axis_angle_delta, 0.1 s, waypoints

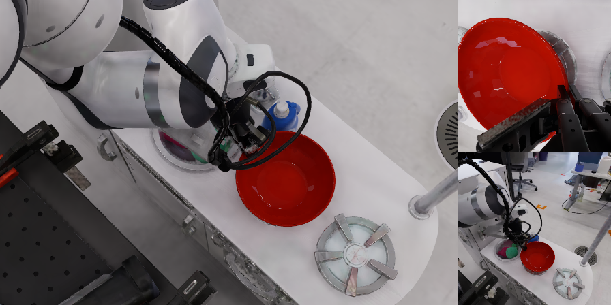R 579 18 91, 4 -39 -92, -8 92 -39, 6. Camera 322 -206 1036, 23 24 -94, 72 -69 0

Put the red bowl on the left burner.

position: -0.1 0.2 -1.1; rotation: 0.00 0.40 -0.91 0.8; gripper: 0.0
